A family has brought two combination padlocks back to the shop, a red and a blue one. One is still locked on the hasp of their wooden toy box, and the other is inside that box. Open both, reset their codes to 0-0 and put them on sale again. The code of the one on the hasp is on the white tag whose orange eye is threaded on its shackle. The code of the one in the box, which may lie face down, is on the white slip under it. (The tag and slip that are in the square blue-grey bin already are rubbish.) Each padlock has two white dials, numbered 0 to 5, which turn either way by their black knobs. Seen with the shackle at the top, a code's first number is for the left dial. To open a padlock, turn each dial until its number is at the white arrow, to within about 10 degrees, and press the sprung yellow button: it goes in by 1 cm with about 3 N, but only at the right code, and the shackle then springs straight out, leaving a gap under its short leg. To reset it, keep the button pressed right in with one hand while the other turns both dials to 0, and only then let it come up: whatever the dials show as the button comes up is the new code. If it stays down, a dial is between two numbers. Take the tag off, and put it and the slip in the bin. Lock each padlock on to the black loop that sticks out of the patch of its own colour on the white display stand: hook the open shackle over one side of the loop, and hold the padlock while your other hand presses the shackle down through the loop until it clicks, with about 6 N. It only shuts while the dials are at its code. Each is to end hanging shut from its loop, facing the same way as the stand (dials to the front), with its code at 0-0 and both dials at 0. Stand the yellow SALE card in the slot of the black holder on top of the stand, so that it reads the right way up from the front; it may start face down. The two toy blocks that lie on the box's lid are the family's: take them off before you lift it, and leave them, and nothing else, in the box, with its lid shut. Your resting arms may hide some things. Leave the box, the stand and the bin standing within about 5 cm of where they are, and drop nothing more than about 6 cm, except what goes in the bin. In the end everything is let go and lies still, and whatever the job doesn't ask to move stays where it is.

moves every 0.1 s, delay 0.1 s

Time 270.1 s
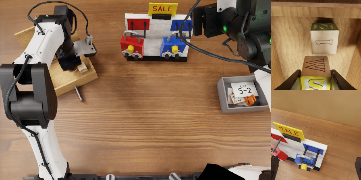C571 R545641355478560576596500528090 L441717347493600499548503412030

L501515491497502501490
L501515491497502501490
L500516491497502501490
L500513491497502501490
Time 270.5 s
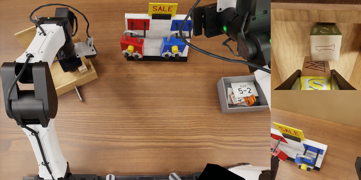C571 R545641355478560576596500528090 L441719347493600500548503412030

L501510491497502501490
L500508491497501501490
L500508492497501501490
L500508492497501501490
L500508492497501501490
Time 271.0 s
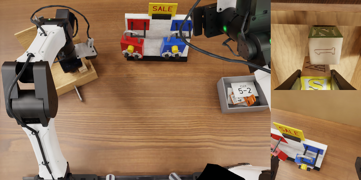C571 R545641355478560576596500528090 L441720347493600499548502412030

L500506493
L501503496
L500501498
hold
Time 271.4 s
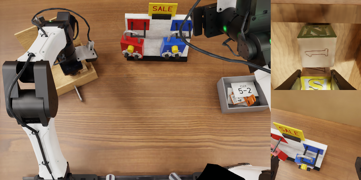C571 R545641355478560576596500528090 L441722345493600497548500412030

hold
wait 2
L500499500500500500522
L500499500500500500522
L500499501500500500513
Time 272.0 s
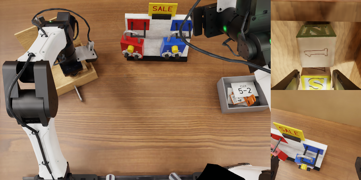C571 R545641355478560576596500528090 L441722345493600497547500412050

L500500500
L500499500
L500499500
L500484505503500500500
L500468509505500500500
L500452508506499500500
L500438510509498500500
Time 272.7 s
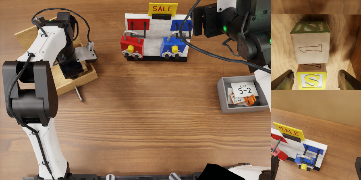C571 R545641355478560576596500528090 L441719343493600493547497412050

L499434500511493500505
L499435492512488500505
L499437483513481500500
L498442475512476500500
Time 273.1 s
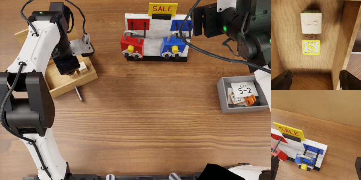C571 R545641355478560576596500528090 L441702341493600501553504415054

L498447472511473499500
L497450473512472499500
L497453479513472498500
L496454483513471498500
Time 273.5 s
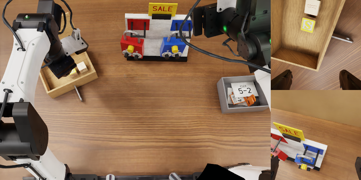C571 R545641355478560576596500528090 L440686332492599509572512431054

L496458489513471497500
L495461493513471497500
L494463499514471496500
L493462503515470496500
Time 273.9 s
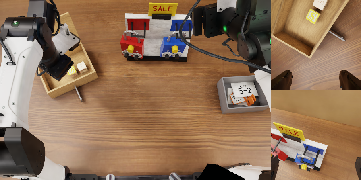C571 R545641355478560576596500528090 L440677329491598516588515455054

L492462505515470496500
L491463505515470496500
L490470510514470496500
L489476514513470495500
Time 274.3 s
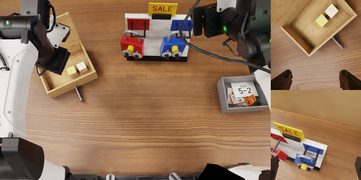C571 R545641355478560576596500528090 L439672331489597522596516478054

L489479519514470495500
L489482525514470494500
L489487531513471494500
L488492535513471493500
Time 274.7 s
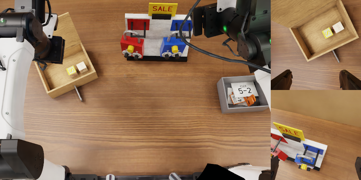C571 R545641355478560576596500528090 L437668337487595529599512505054

L487495538513472493500
L487495538512472493500
L486494538510475494500
L485493538509478494500
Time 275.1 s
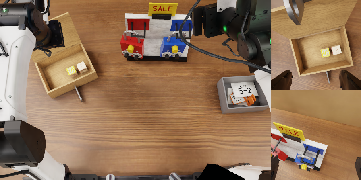C571 R545641355478560576596500528090 L434670351485593535595504531054

L482491537507484496500
L481490534505488497500
L485490523503492498500
L488491520502495498500
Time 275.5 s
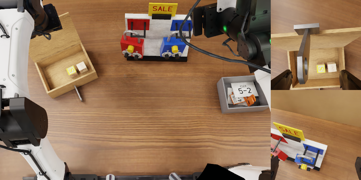C571 R545641355478560576596500528090 L430671360484592535591501540054

L489490518502496498500
L489491519502497498500
L491493515501498498500
L494493511502498498500
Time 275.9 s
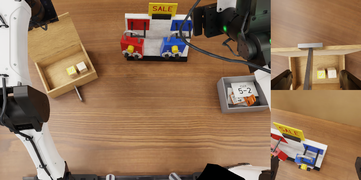C571 R545641355478560576596500528090 L427670365483593532591502542054

L495492510503498498500
L494492509503499498500
L493493510502499498500
L495498506
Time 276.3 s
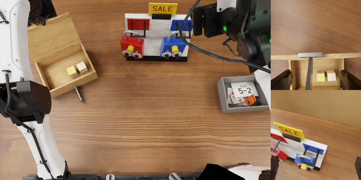C571 R545641355478560576596500528090 L426669367484593532590501543054

L497501503500499498500
L498500501
L498499501
L498497502
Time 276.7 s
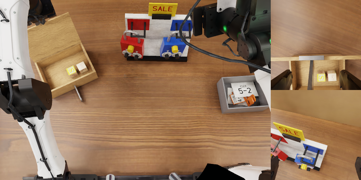C571 R545641355478560576596500528090 L426671367484594530590501543054

L498495502
L498494502
L498494502
L498496501
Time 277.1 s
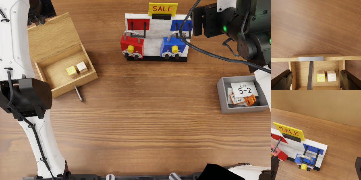C571 R545641355478560576596500528090 L426670368484594531590500543054

hold
hold
hold
hold
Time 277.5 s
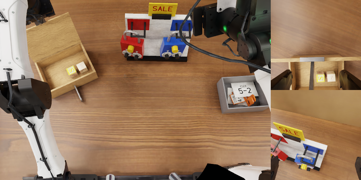C571 R545641355478560576596500528090 L425670368485594532590500544054

L499501499
L498503499
L497508500500498500500
L497508498
L497504498
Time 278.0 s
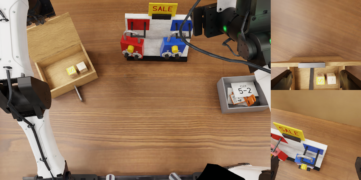C571 R545641355478560576596500528090 L425674369485594531590500544054

L497501497
L497498497
L498495496
L498498498
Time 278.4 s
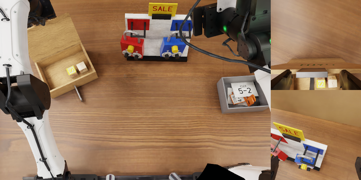C571 R545641355478560576596500528090 L424676370485594531590500544054

L498500500
L498500500
L498500499
L498500499
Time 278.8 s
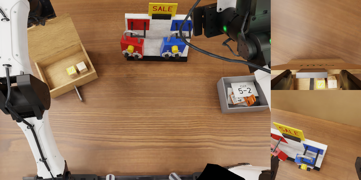C571 R545641355478560576596500528090 L424676370485594531590499544054

L498500499
L498500499
L498500499
L499500497
L499500497
L499500498
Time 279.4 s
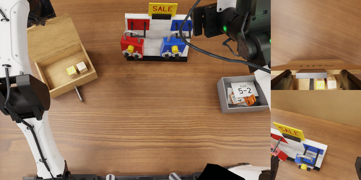C571 R545641355478560576596500528090 L424676370485594532590499544054

L499501499
L499501499
L499500498
L499501499
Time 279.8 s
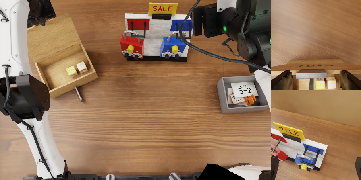C571 R545641355478560576596500528090 L424676370485594532590499544054

hold
hold
L499500499499499501474
L499500499499499501474
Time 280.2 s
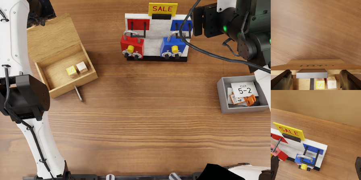C571 R545641355478560576596500528090 L424676370485594532589499545041

L499500500500499501487
L503500502500500500495
L503500501500500500495
L503500501500500500495
L503499499501501500505
L504498497
L507498489501501500500
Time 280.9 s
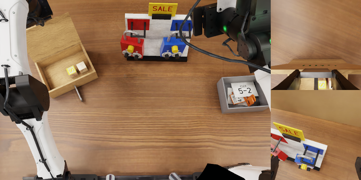C571 R545641355478560576596500528090 L423676369484593532589500546034

L510496483502501501500
L514495472502501501500
L517496463502501501500
L520498457502501501500
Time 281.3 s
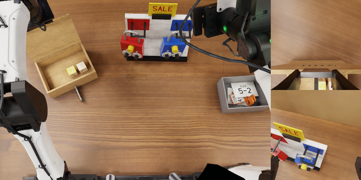C571 R545641355478560576596500528090 L425675365482591538589499545034

L521501454502500501500
L521505455502500501500
L520509456502499501500
L519514458502498501500
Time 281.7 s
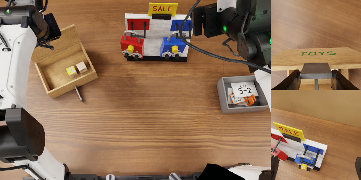C571 R545641355478560576596500528090 L431676352480588542590499543034

L518517459502498501500
L517522461502498501500
L516525463502498500500
L515530465502498500500
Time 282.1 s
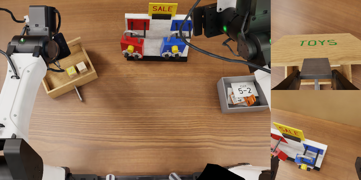C571 R545641355478560576596500528090 L437681342477585548590500544034

L514534466501498500500
L513538468501498500500
L512542470500498500500
L510545474500498500500
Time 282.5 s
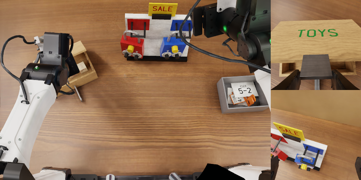C571 R545641355478560576596500528090 L441689334475581553590499544034

L508548477500499500500
L507547483500499500500
L505540487499499501500
L503533491
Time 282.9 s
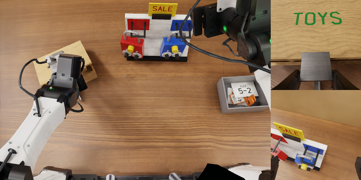C571 R545641355478560576596500528090 L444703328474580554590499544034

L502526493
L501522494499500500500
L501518495501500501500
L501518495
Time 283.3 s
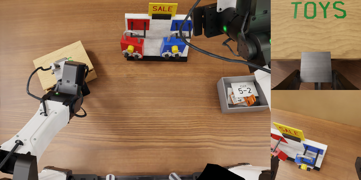C571 R545641355478560576596500528090 L444709327473579554589500545034

L501515496
L501513496
L500512496
L501506497501500501500
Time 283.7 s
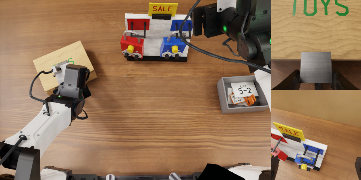C571 R545641355478560576596500528090 L444713327473579555589499545034

L501500498502500501500
L501499498
L501499498
L501499498
L501499498
L501499498
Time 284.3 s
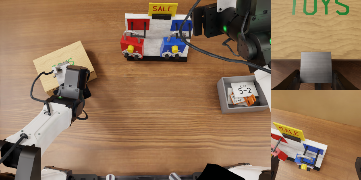C571 R545641355478560576596500528090 L444713327473579555589499545034

L501498498
L500498499
L500498499
L500498500
